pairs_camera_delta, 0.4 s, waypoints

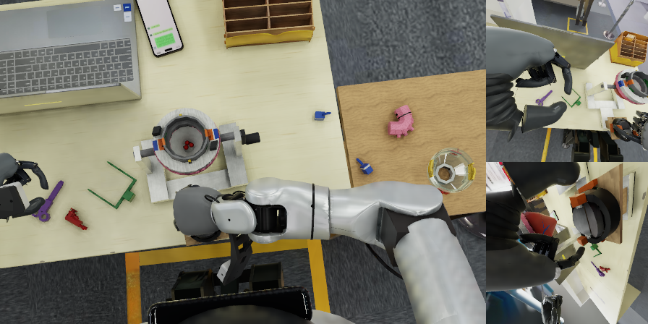R -77 108 1114, -6 -12 99, -100 -6 -7, 93, tips 82 42 136, 80 154 143, 46 91 76, 21 106 83, 1 113 79. L -344 53 976, 71 35 62, -16 93 -34, 16, tips 58 -113 93, 55 -130 121, 32 -104 59, 13 -114 66, -8 -116 61. Camera 1233, 0 -20 -98

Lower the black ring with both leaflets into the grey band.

R: position x=+1 y=+2 z=+6 rotation rx=-0.4 ry=+0.3 rz=+0.0 grip=-8 thumb thumb_x=-2 thumb_y=+9 thumb_z=+1 index index_x=-2 index_y=-4 index_z=+1 middle middle_x=+0 middle_y=+0 middle_z=+0 | L: position x=+0 y=+0 z=+0 rotation rx=+0.1 ry=+0.0 rz=+0.0 grip=+3 thumb thumb_x=+0 thumb_y=+0 thumb_z=+0 index index_x=+0 index_y=+0 index_z=+0
